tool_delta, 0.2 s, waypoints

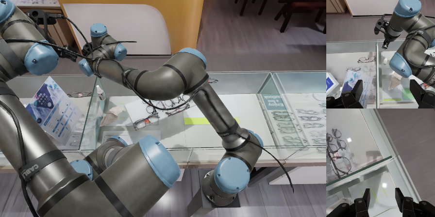R -362 823 825, -22 97 9, 37 0 93, 51. L -380 496 570, 0 87 49, 100 0 0, 88. Camera 916, 0 82 57, 100 0 0

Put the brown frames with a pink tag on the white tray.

R514492507501501494500
